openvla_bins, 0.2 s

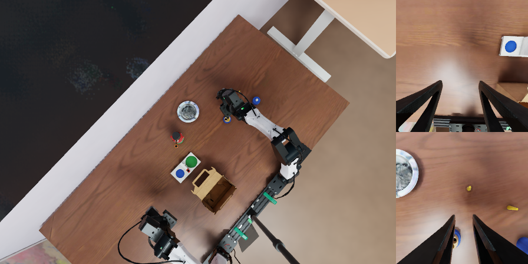R 140 -143 1311, -28 -22 93, 78 -62 8, 31. L -160 390 1121, -18 -3 98, 67 -73 11, 62. Camera 1345, -1 -13 -99

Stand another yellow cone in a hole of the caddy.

125 121 133 118 136 129 84 128 128 128 128 128 128 163
